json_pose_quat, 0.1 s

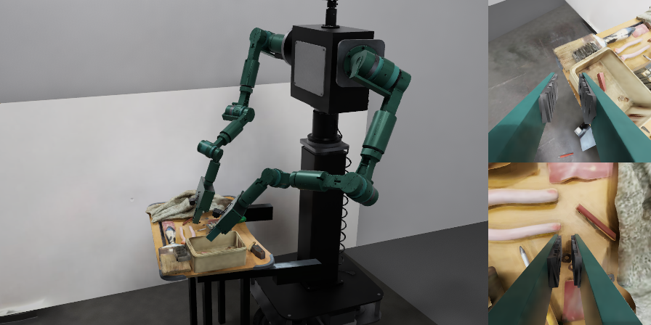R 450 -144 33, 32 -6 -94, -17 -98 0, 12. L 488 233 160, 53 -35 -77, -55 -84 0, 25. Camera 900 1677 966, -32 -88 -34, -94 34 0
{"right": {"position": [0.450, -0.144, 0.033], "rotation": [0.014, 0.982, -0.086, 0.166], "gripper": 0.012}, "left": {"position": [0.488, 0.233, 0.160], "rotation": [0.097, 0.902, -0.267, 0.325], "gripper": 0.025}}

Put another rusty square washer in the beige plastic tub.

{"right": {"position": [0.423, -0.135, 0.066], "rotation": [0.010, 0.983, -0.055, 0.174], "gripper": 0.005}, "left": {"position": [0.488, 0.236, 0.160], "rotation": [0.098, 0.902, -0.267, 0.326], "gripper": 0.024}}
